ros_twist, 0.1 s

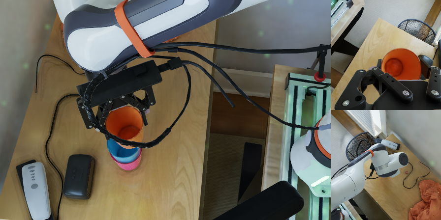R 442 95 222, -26 36 -89, 82 57 -2, 77. Camera 298 394 967, 9 -43 -90, -98 -21 0

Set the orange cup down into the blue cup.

twist: {linear: {x: -0.002, y: 0.000, z: -0.003}, angular: {x: 0.00, y: 0.00, z: 0.00}}
gripper: {position: 0.053}
